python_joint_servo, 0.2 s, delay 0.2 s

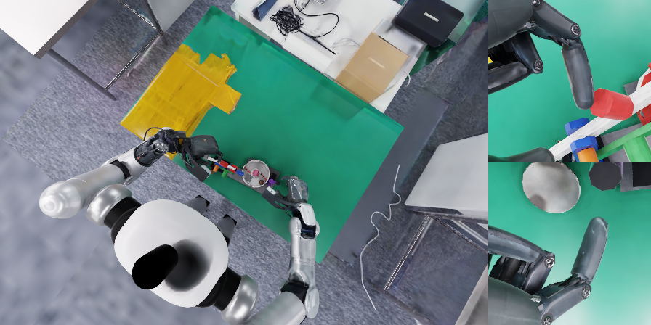R joints -30 -33 43 -82 28 20 -2, 417 -183 115, -2 38 -93, 96 27 9, 44, tips 83 126 67, 56 138 146, 33 96 74, 11 104 76, -12 113 68. L joints -17 12 -20 -112 -24 -60 18, 317 99 212, -23 -46 -86, -75 65 -14, 31, tips 48 -126 90, 4 -136 149, -10 -96 73, -31 -98 75, -50 -97 68. Camera 291 -68 1117, 11 7 -99, 59 -80 1
right.servo_j([-0.525, -0.568, 0.752, -1.425, 0.496, 0.350, -0.026])
right.gripper.move(0.044)
right.move_thumb(0.083, 0.126, 0.067)
right.move_index(0.056, 0.138, 0.146)
right.move_middle(0.033, 0.096, 0.074)
right.move_ring(0.011, 0.104, 0.076)
right.move_little(-0.012, 0.113, 0.068)
left.servo_j([-0.301, 0.212, -0.346, -1.952, -0.423, -1.051, 0.306])
left.gripper.move(0.031)
left.move_thumb(0.048, -0.126, 0.090)
left.move_index(0.004, -0.136, 0.149)
left.move_middle(-0.010, -0.096, 0.073)
left.move_ring(-0.031, -0.098, 0.075)
left.move_little(-0.050, -0.097, 0.068)

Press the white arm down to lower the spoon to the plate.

right.servo_j([-0.506, -0.566, 0.732, -1.411, 0.478, 0.323, -0.025])
right.gripper.move(0.049)
right.move_thumb(0.083, 0.126, 0.066)
right.move_index(0.056, 0.137, 0.145)
left.gripper.move(0.030)
left.move_index(0.003, -0.136, 0.149)
